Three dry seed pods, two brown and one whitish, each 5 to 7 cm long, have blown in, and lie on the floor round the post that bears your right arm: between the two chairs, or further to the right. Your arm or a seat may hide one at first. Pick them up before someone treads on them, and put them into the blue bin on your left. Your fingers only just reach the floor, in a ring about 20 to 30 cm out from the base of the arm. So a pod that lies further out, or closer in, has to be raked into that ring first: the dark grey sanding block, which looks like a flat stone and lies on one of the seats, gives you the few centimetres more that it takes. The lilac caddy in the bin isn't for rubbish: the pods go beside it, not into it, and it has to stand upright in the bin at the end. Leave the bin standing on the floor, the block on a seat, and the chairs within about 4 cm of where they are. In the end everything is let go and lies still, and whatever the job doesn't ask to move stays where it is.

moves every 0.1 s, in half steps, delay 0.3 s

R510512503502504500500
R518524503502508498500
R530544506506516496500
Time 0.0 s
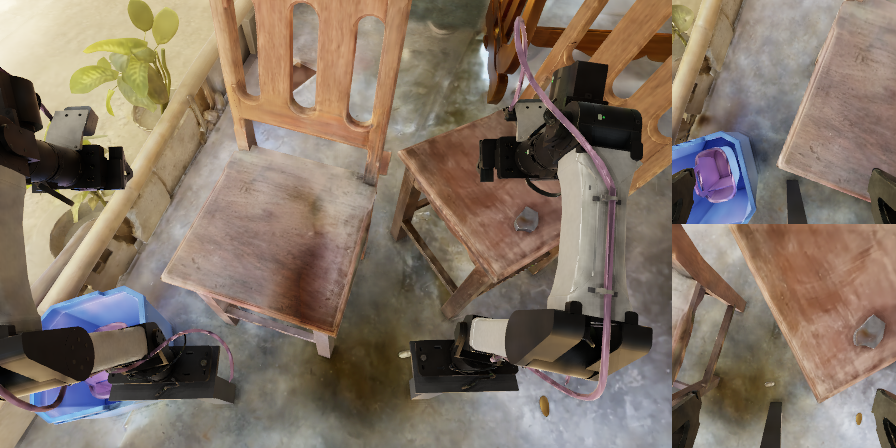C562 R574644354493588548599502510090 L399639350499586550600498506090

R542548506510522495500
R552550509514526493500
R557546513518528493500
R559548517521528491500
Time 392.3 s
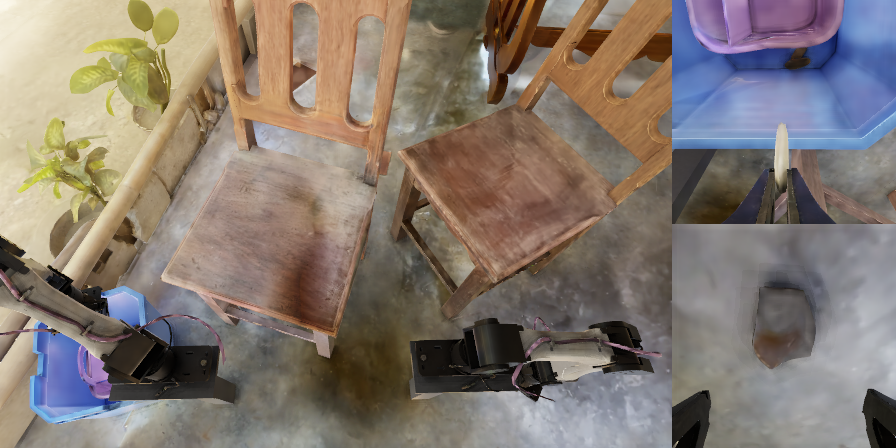C562 R631824286494600504585507448080 L353748312498600497471502596006

L493588518508502492500
L495588514509502490500
L499590512507502490500
L499590510506502492500
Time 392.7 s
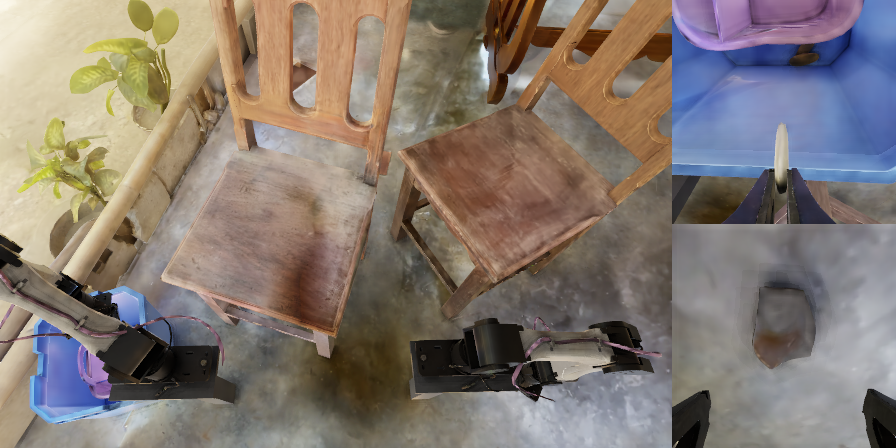C562 R631824286494600504585507448080 L354762313503600496471505596006

L501588510506502492500
L504584506506502492500
L504582506506502494500
L504582504506502496500
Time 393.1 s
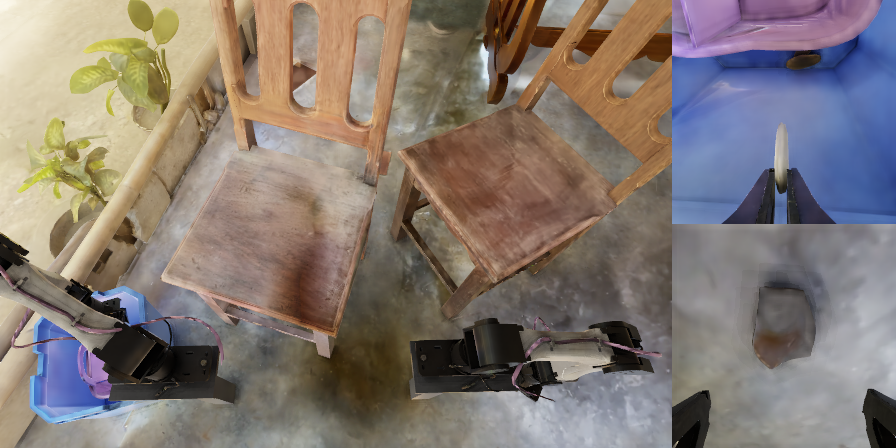C562 R631824286494600504585507448080 L353776314507600496471506596006

L506582502506502496500
L508582500504502496500
R500504500 L508578500504502496500
R500508500500502500500 L508572500504502496500
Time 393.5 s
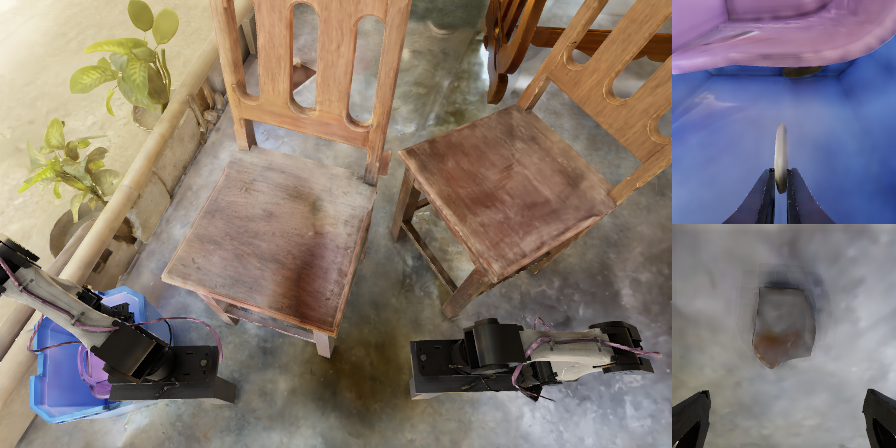C562 R631824286494600504585507448080 L353791314509600497471506596006

R496524500498504500500 L510564501504502496500
R490540499498506500500 L510558499504502496500
R484554497498508500500 L512556499504502494500
R474558499498510504500 L512554499504502494500
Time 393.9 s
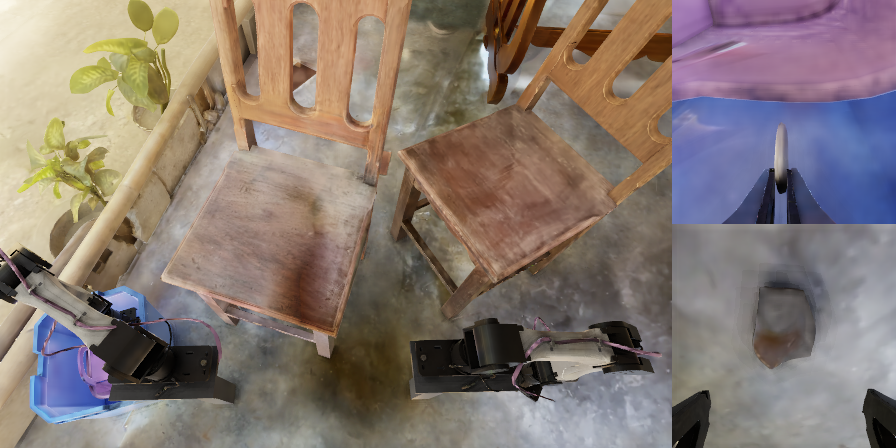C562 R631824286494600503585507448080 L353801314509600497471506596006

R474542499498508504500 L514538497504502494500
R482534499498506504500 L516532495502502494500
R486530501 L518532495502502494500
R492526502 L516528495502502494500
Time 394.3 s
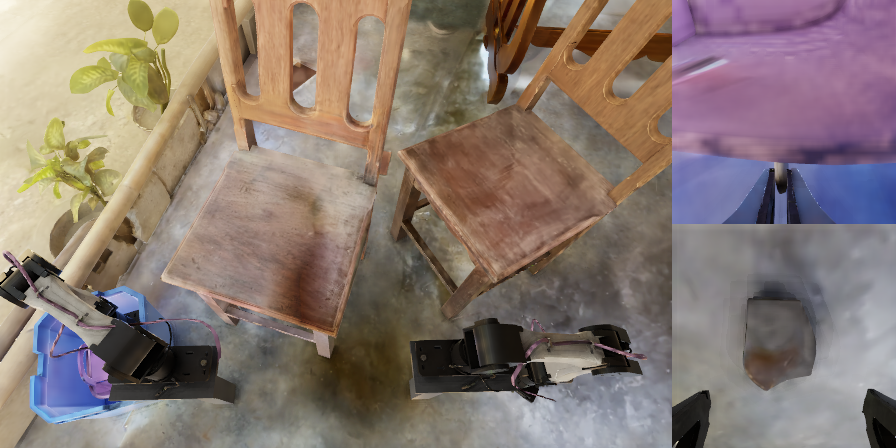C562 R631831286495600503583505445080 L352809315508600497471505596006

R486526501 L518526493502502492500
R480526501 L520522493502502492500
R482528501 L518524495502502492500
R482528501 L520524493502502492500
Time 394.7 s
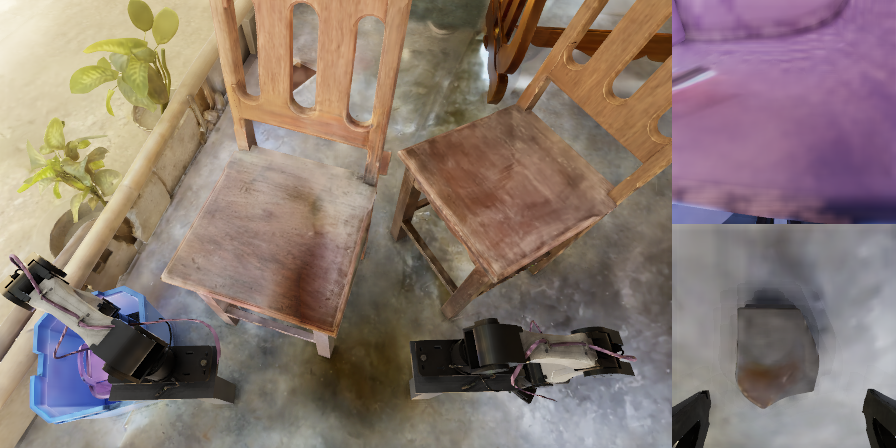C562 R631834286496600502582505444080 L351812315508600497471505596006

R482526501 L520524493502502492500
R484526501 L520524493502502492500
R484522501 L520520493502502492500
R484516501 L520516493502502492500
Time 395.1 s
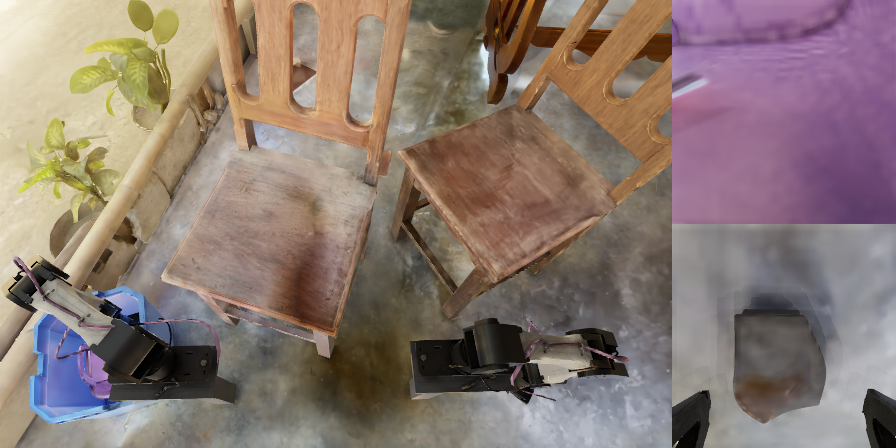C562 R631838286495600502582505444080 L351815315508600498471505596006

R482512501 L520512493502502494500
R484508501 L520512493502502494500
R486508501 L520512493502502494500
R486508501 L520512493502502494500
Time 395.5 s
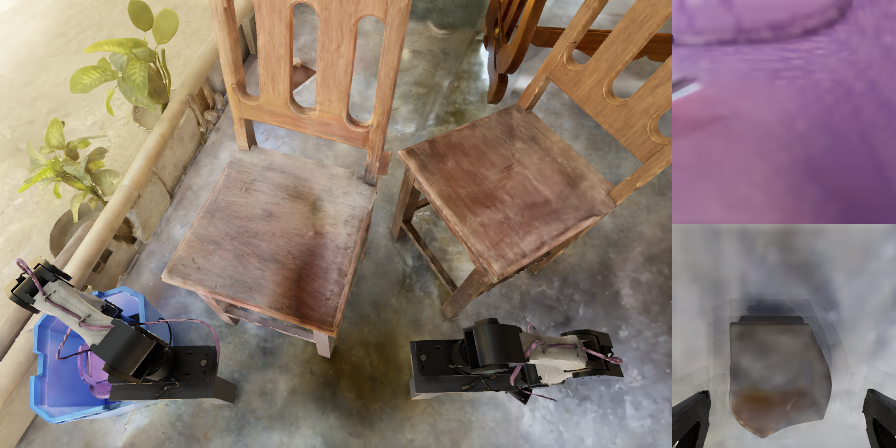C562 R631840286495600502582505444080 L351816315508600498471505596006

R486508501 L516510495
R488508501 L508504498
R490506501
L496498504
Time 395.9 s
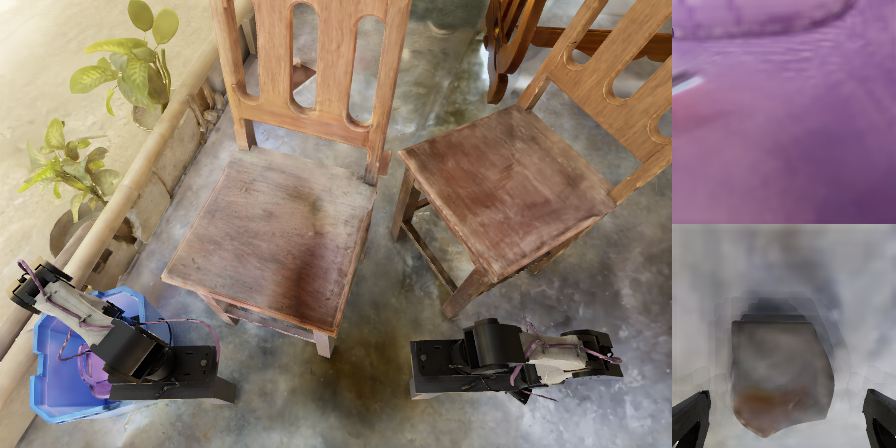C562 R630840286495600502582506443080 L354817314511599498472505596006

L496498502
R504498500 L496498502
R504498500 L496498502
R504498500
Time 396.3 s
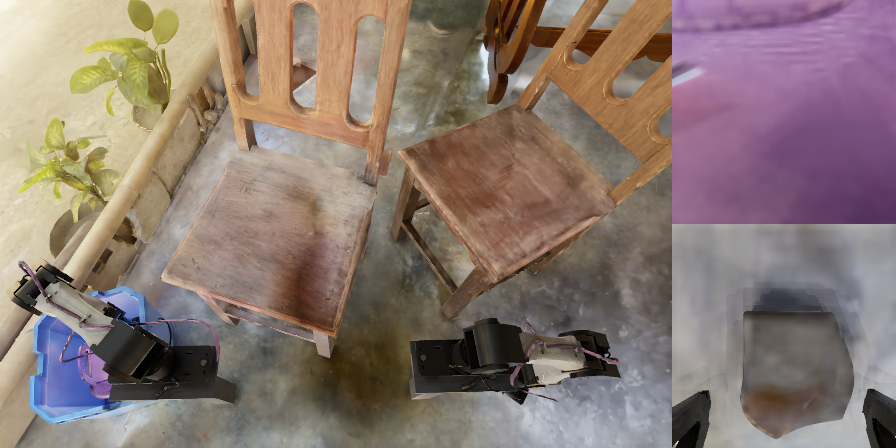C562 R628841286494600502582506443080 L354818314511599498472505596006

R504498500 L496498502
R504498500
R504498500
R504498500
R504498500
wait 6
R504500500
R504500500
R504500500
R508500500500500498495 L498500502500500500514
R512500501500500498495 L498500502500500500509
R514500503500500498492
R516500503500500498492
R510500503500500500492
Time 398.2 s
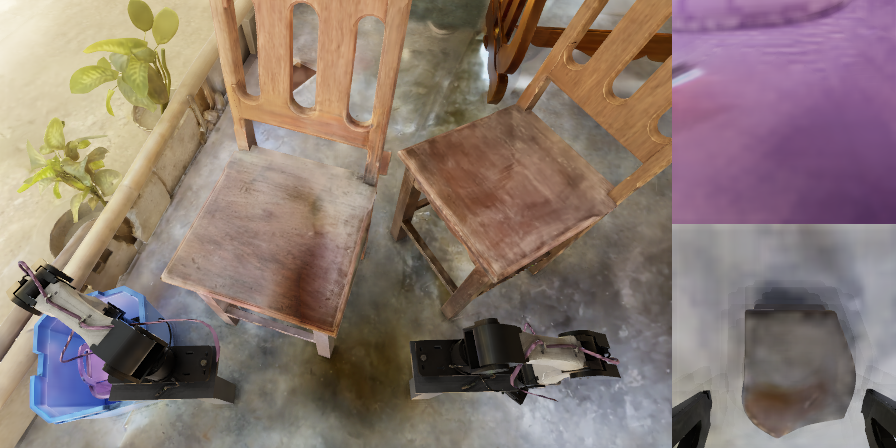C562 R628841286494600502582506443076 L354818315511599499472504596017

R504500502500500502492
R498500502500500502492
R496500502500500502492
R496500502500500502492
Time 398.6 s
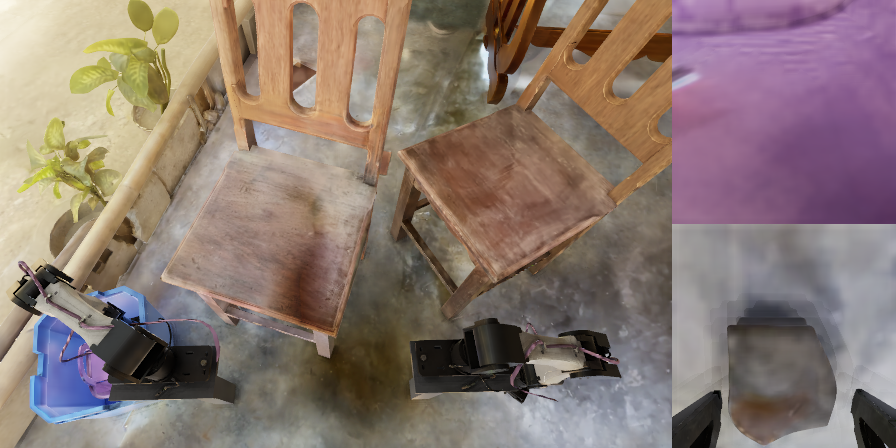C562 R631841286495600502582505443066 L353818315511599499472504596015

R496500502500500502492
R496500502500500502492
R500500502500500502492
R500500502500500500492
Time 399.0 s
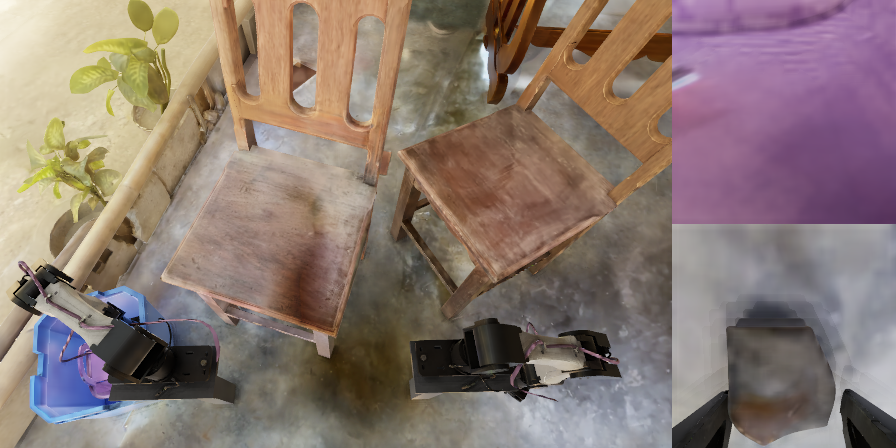C562 R631841286495600502582505443055 L353818315511599499472504596015

R502500502500500500492
R500500500500500500495
R500500500500500500495
R500500500500500500506
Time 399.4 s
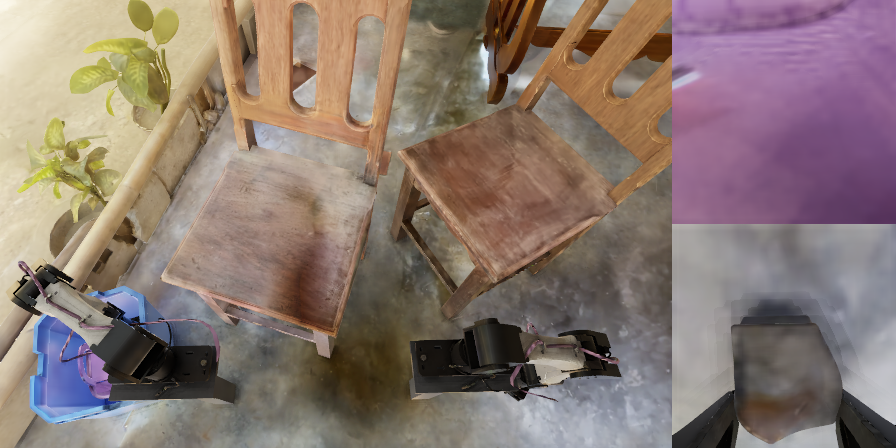C562 R630841286494600502582506442049 L354818315511599499472504596015

hold
hold
hold
R512496503502500492500 L498494500
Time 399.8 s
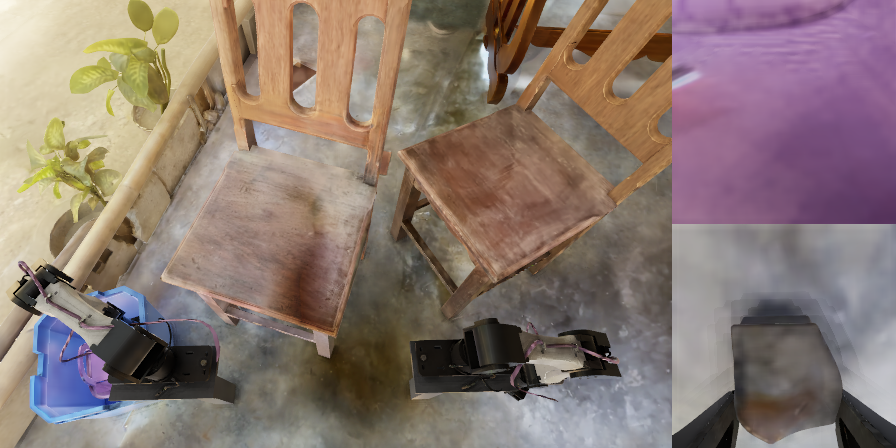C562 R630841286494600502582506443049 L354818315511599499472505596015

R522492505503500486500 L496488502
R520480505503500486500 L494482502
R524466505503500488500 L494476504
R528452506502500492500 L490470505
R538444506502500492500 L490464505
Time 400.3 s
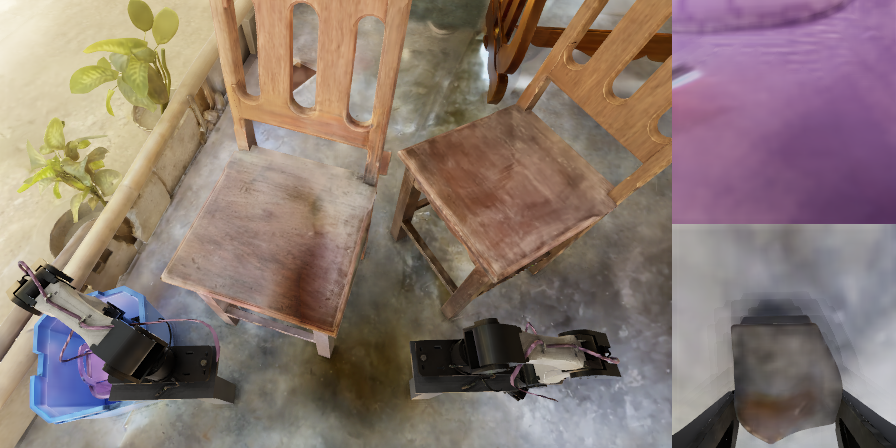C562 R630840286496600502582504442049 L354817315512599498472505596015

R541436510502502492500 L494460504
R539428514502502494500 L494458502
R531418520502504496500 L494460502
R521414525502504500500 L494462502
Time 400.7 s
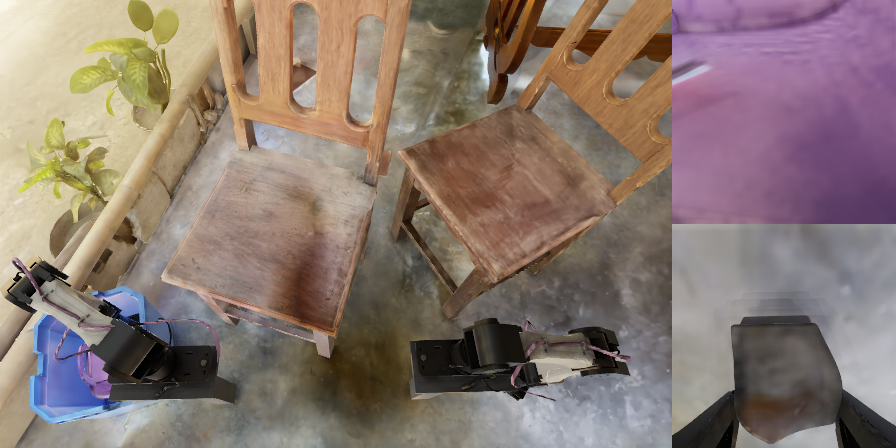C562 R628834286494600502582506442049 L353813315511599498472505596015

R517428523 L496470502
R515426523502506500500 L496472502
R507422522502508502500 L496472502
R503410524502508504500 L496468500
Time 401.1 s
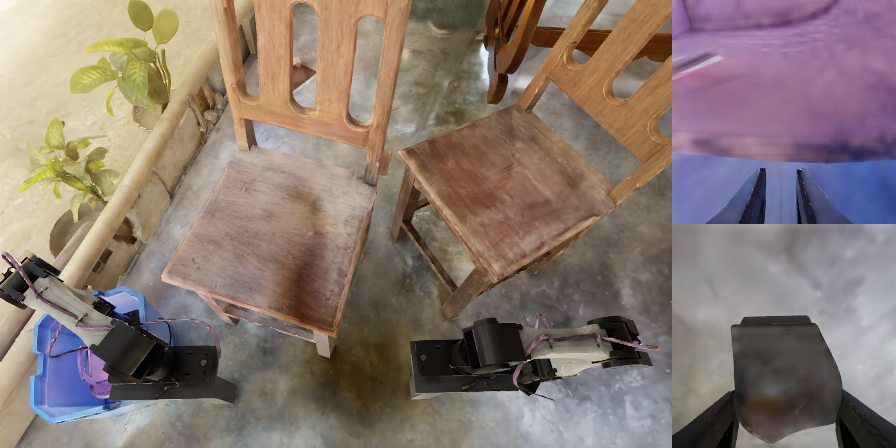C562 R632820289494600502581506442049 L352807316511599499472504596015

R505434520502506504500 L496474502
R509434521502506502500 L492470502
R501430520502506504500 L492464502500498502500
R495412524502508506500 L492456502
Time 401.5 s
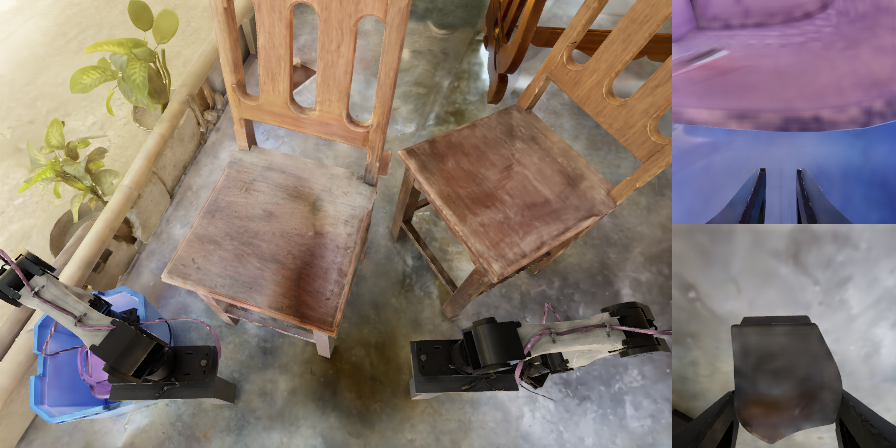C562 R632810292492600502580507440049 L351803316511599498472505596015

R497430520502506506500 L490464503
R503432522502506504500 L488464505
R499430522500506506500 L492462502502498502500
R491414524500506508500 L494454500
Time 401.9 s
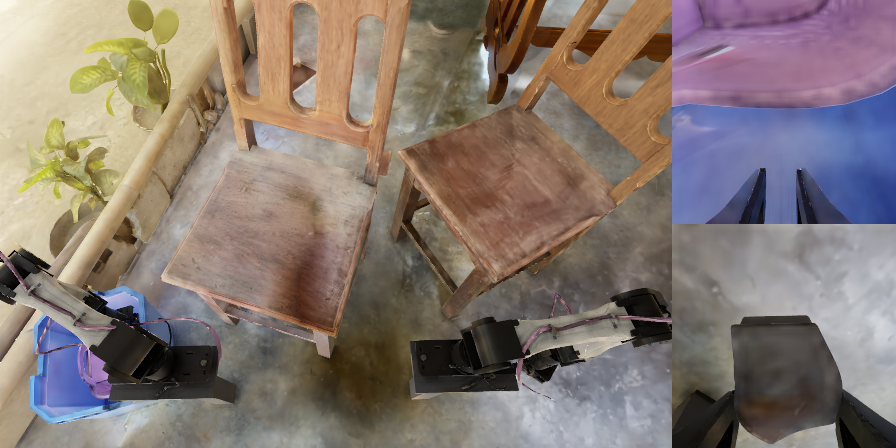C562 R631799295490600501578508438049 L350798316511599499472504596015

R491430520500506508500 L494464500
R491414522500508508500 L488454501502498504500
R489394525499510510500 L492442500
R482366533497510512500 L496424496500498504515
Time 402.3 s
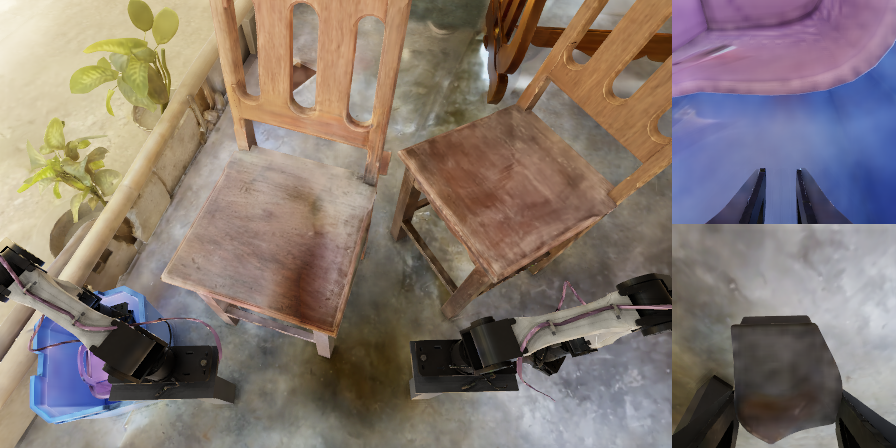C562 R632786298488599500577509437049 L349792317510600499472503596015

R484354537497510512500 L494416496500498506515
R484356539497510512500 L496412496502498508509
R474360533495512514500 L505414490500498508500
R464364532495512514500 L511416487498498508500
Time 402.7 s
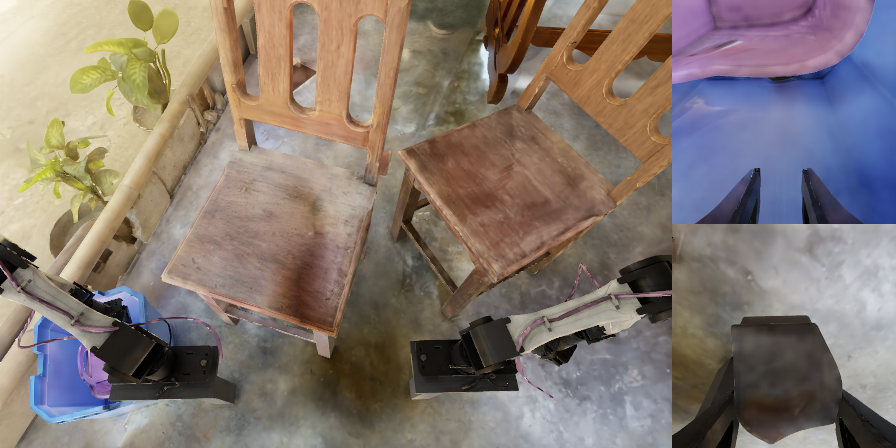C562 R633768303487599499575510434049 L348782318508600500472502596029

R460364534495512514500 L511416485498498508500
R458364538495510510500 L511416485495498510500
R460364540498508508500 L509416484495498510500
R463364546500506504500 L511416483495498510500
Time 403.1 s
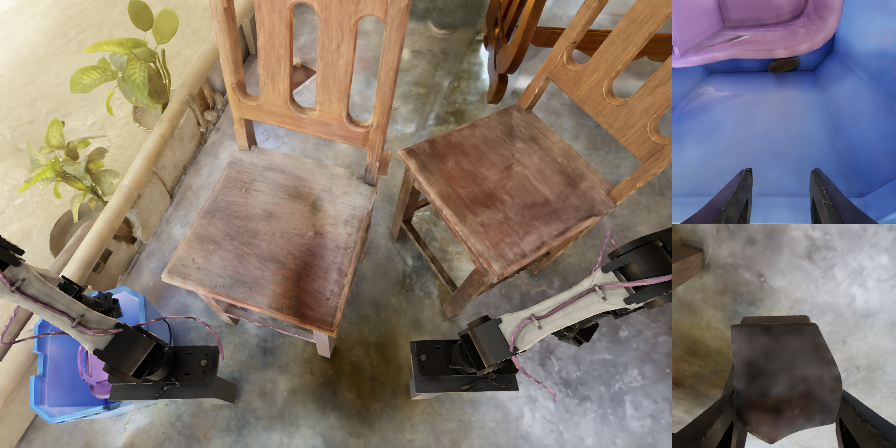C562 R633748309487599498573509432049 L349769317505600502472500596029

R467364548502506500500 L511416483496498508500
R467380548502504498500 L513434485494498506500
R467398544504504496500 L511454487494498504500
R470414540504504496500 L513472487494500502500
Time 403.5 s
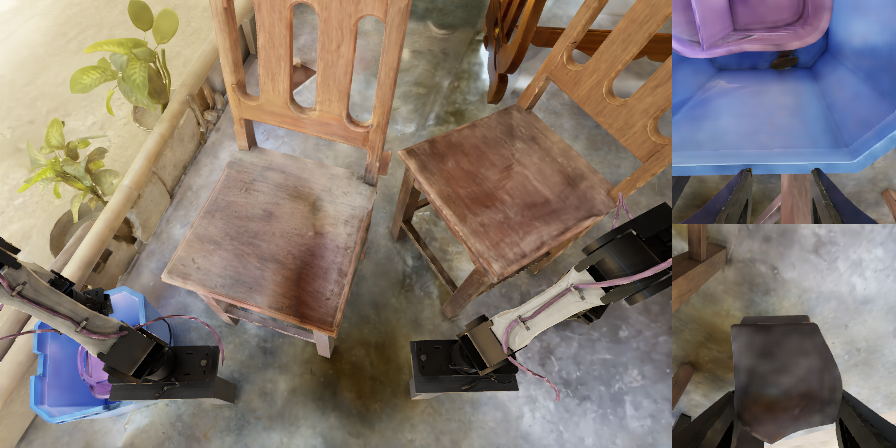C562 R630727317488599497572507431049 L350755315500600502471498596029

R473422547506502496500 L515486487494500500500
R477424557508500494500 L509492490
R485442549508500494500 L502496494
R481452553508498496500 L502498494
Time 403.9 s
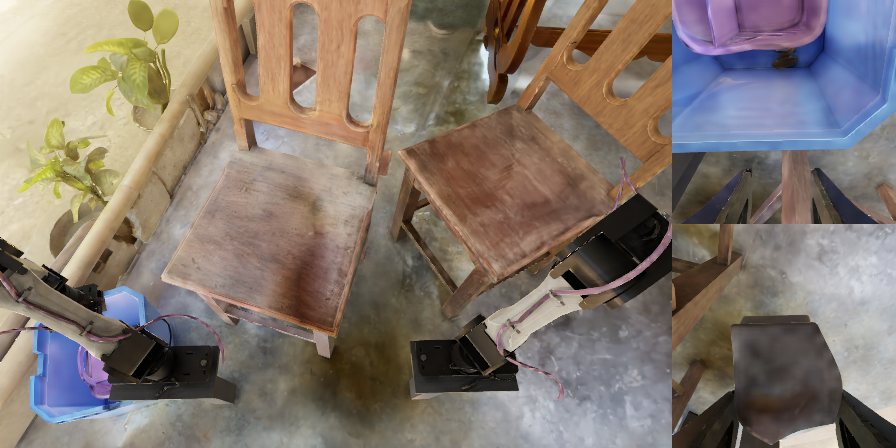C562 R625712324492600498573505432049 L351747314498600502471498596029

R477458559506496496500 L500498496
R470464574506492496500 L500498496
R467470582508490496500 L498498498
R465484580506490498500
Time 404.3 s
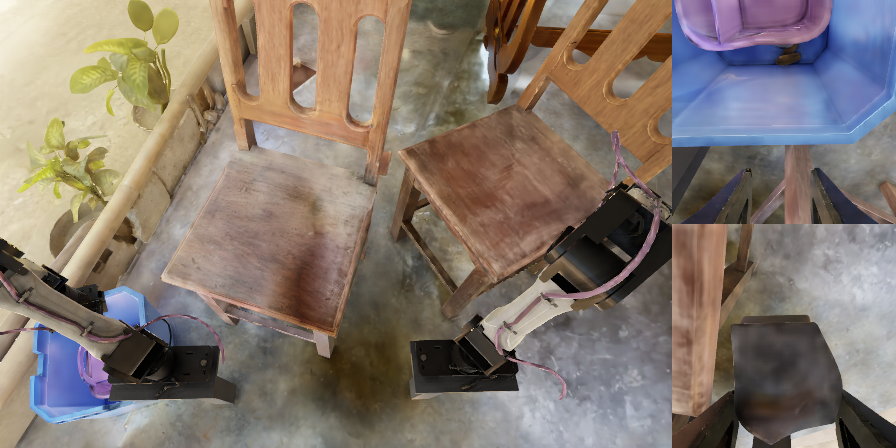C562 R622704332494600500575504434049 L352746314499600501471498596029

R464498576504490500500
R464514574502490502500
R464524570502492502500
R479520549
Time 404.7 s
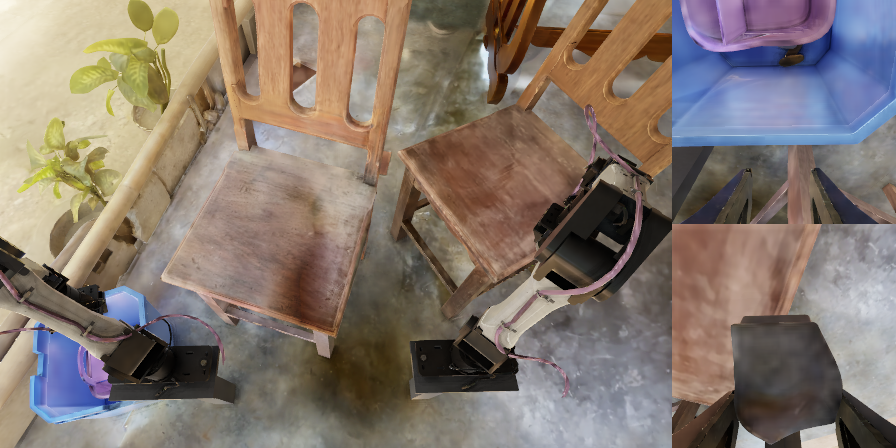C562 R615700345497600502581503442049 L353746313498600500471500596029

R492522542506500500500
R500528538508500498500
R502524532508500498500
R502530528508500500500
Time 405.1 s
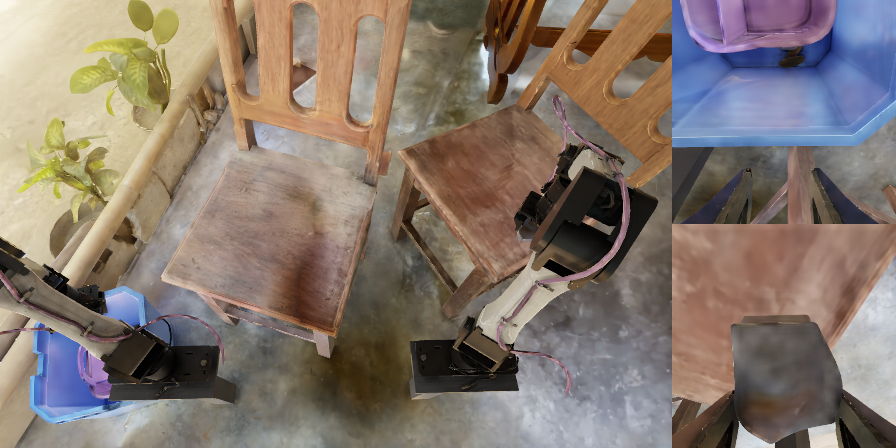C562 R609703352495600499584503446049 L352746313498600500471500596029

R501532520506500500500
R501538516
R498538508
R496534506
